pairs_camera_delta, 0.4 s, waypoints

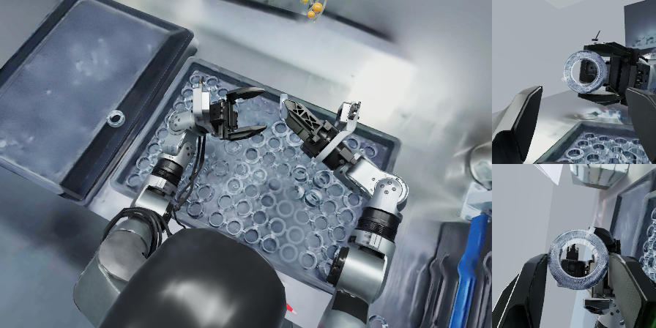R 73 -96 550, -70 -70 13, 2 17 99, 43. L 27 -100 569, 89 -11 -43, 1 97 -24, 66. Camera 710, 0 -33 -94

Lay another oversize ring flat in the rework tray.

R: position x=-3 y=-3 z=-6 rotation rx=+1.1 ry=-0.3 rz=-0.6 grip=-18 | L: position x=+4 y=+2 z=-5 rotation rx=+0.3 ry=+1.5 rz=+0.7 grip=+1
